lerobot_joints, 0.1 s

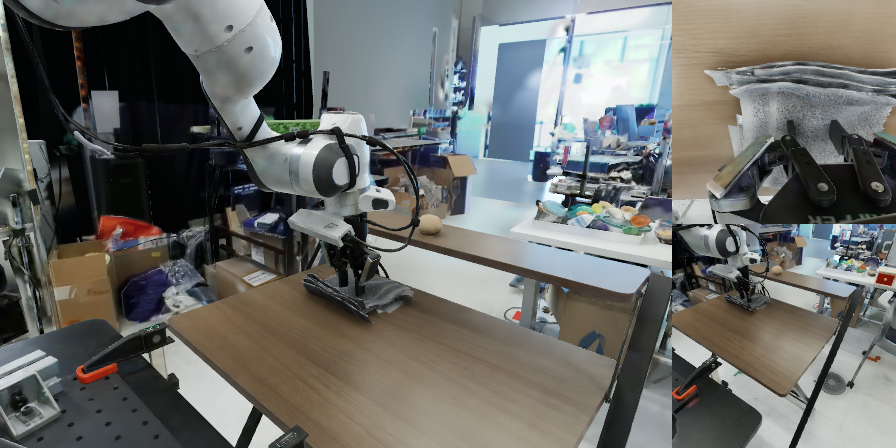R joints 17 68 -4 -69 5 144 11, 745 189 27, 12 4 -99, -1 100 4, 42. Camera 186 -344 373, 67 69 -27, 72 -70 0
{"j1.pos": 16.5, "j2.pos": 67.7, "j3.pos": -3.5, "j4.pos": -68.8, "j5.pos": 5.3, "j6.pos": 143.8, "j7.pos": 10.6, "grip.pos": 47}

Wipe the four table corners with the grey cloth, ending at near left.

{"j1.pos": 20.3, "j2.pos": 70.8, "j3.pos": -4.3, "j4.pos": -63.9, "j5.pos": 4.8, "j6.pos": 142.5, "j7.pos": 15.0, "grip.pos": 47}
